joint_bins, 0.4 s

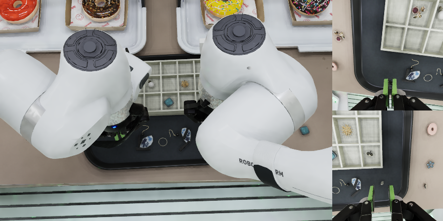R joints 17 -16 31 -149 10 135 41, 286 -100 59, -1 -1 -100, -2 -100 1, 28. L joints -21 -19 -29 -151 -12 134 -51, 267 98 58, 0 0 -100, 19 -98 0, 5. Camera -3 3 866, 37 0 -93, -2 -100 -1

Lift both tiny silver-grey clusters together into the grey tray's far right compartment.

128 130 130 125 128 133 129 86 128 128 128 128 128 128 128 1
